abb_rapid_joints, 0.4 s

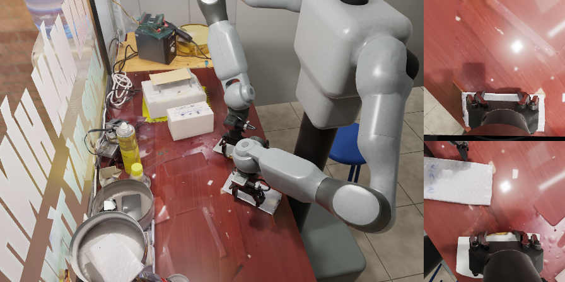R joints 30 73 -112 110 124 -25 34, 287 -62 14, 2 3 -100, 83 -55 0, 68. L joints 24 -39 45 -107 -149 -13 -72, 288 153 9, -6 -7 -100, 75 -67 0, 81. Camera 538 817 1006, -13 -70 -70, -98 19 0
T_ROB_R: MoveAbsJ [29.8,72.9,-112.0,110.2,123.6,-24.9,33.8], vmax, fine, tool0;
T_ROB_R: g_MoveTo 68.4;
T_ROB_L: MoveAbsJ [24.4,-39.2,45.5,-106.8,-149.0,-12.5,-72.1], vmax, fine, tool0;
T_ROB_L: g_MoveTo 81.4;

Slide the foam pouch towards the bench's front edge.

T_ROB_R: MoveAbsJ [30.6,72.4,-116.9,117.4,119.4,-23.7,35.6], vmax, fine, tool0;
T_ROB_R: g_MoveTo 68.0;
T_ROB_L: MoveAbsJ [31.8,-40.6,44.6,-114.1,-149.3,-32.7,-68.9], vmax, fine, tool0;
T_ROB_L: g_MoveTo 80.0;
